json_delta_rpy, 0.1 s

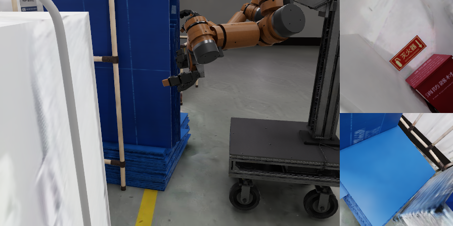R 660 -522 942, 69 12 -71, -15 99 2, 150, tips -94 -46 167, -184 -207 115, -161 -231 111, -38 -91 43, -18 -109 36. L 578 494 836, 89 27 -38, 26 -96 -6, 151, tips -94 46 167, -183 208 115, -159 232 112, -37 91 43, -18 109 35. Base. Camera 332 1775 1162, 17 -92 -34, -98 -18 0

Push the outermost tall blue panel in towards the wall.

{"base": {"forward": 3.1, "left": -0.2, "turn_left": 0.0}}
